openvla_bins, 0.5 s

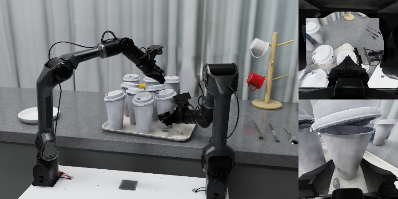R 75 67 1312, -62 -1 78, 77 -19 61, 68. L 49 -82 1255, 64 55 54, 51 22 -83, 0. Camera 513, 0 -95 -30

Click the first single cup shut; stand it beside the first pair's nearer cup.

128 128 128 128 128 128 161 128 128 128 128 128 127 0
